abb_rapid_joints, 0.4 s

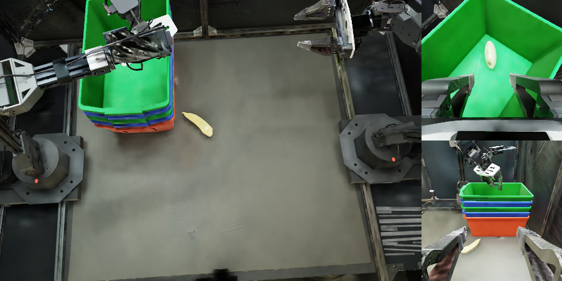R joints -80 -25 46 82 76 72, 213 -219 319, 1 98 -19, 100 -1 -1, 65. L joints 16 7 -4 40 98 -105, 238 170 265, 53 36 -77, 57 -82 1, 49. Camera -285 9 1061, 31 -1 -95, -6 -100 -1
T_ROB_R: MoveAbsJ [-79.9,-25.4,45.6,82.2,76.1,72.5], vmax, fine, tool0;
T_ROB_R: g_MoveTo 65.2;
T_ROB_L: MoveAbsJ [16.5,6.9,-3.6,40.1,98.5,-104.5], vmax, fine, tool0;
T_ROB_L: g_MoveTo 48.6;

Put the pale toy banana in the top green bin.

T_ROB_L: MoveAbsJ [7.6,8.6,-8.5,41.7,103.2,-107.3], vmax, fine, tool0;
